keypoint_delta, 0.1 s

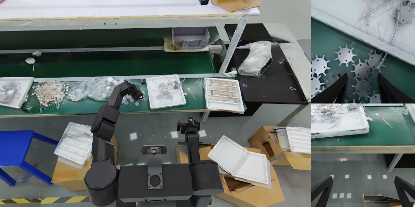R 206 1076 591, -4 40 92, 100 1 4, 99. L -111 1045 782, 43 86 28, 55 0 -83, 47. Camera 1083, 0 83 56, 100 0 0

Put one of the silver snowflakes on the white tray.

L502512502503501494498502502
